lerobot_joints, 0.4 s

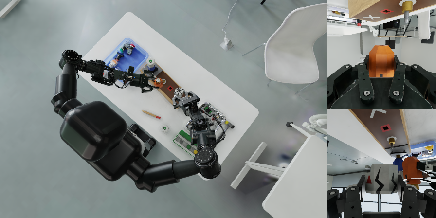R joints 103 -38 -45 90 -76 -14 19, 426 -85 234, 38 74 -56, -89 46 2, 49. L joints -51 39 3 -96 111 23 3, 396 52 188, 57 -79 -24, 81 58 0, 49. Camera 143 -203 1316, 14 11 -98, 65 -76 0
{"right_j1.pos": 102.9, "right_j2.pos": -37.6, "right_j3.pos": -44.6, "right_j4.pos": 90.2, "right_j5.pos": -75.8, "right_j6.pos": -13.5, "right_j7.pos": 19.3, "right_grip.pos": 56, "left_j1.pos": -51.4, "left_j2.pos": 39.3, "left_j3.pos": 2.5, "left_j4.pos": -95.5, "left_j5.pos": 111.1, "left_j6.pos": 22.6, "left_j7.pos": 2.5, "left_grip.pos": 56}

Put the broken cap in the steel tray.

{"right_j1.pos": 98.2, "right_j2.pos": -39.5, "right_j3.pos": -47.2, "right_j4.pos": 89.3, "right_j5.pos": -76.3, "right_j6.pos": -16.2, "right_j7.pos": 16.3, "right_grip.pos": 7, "left_j1.pos": -51.4, "left_j2.pos": 39.3, "left_j3.pos": 2.5, "left_j4.pos": -95.5, "left_j5.pos": 111.1, "left_j6.pos": 22.6, "left_j7.pos": 2.5, "left_grip.pos": 6}
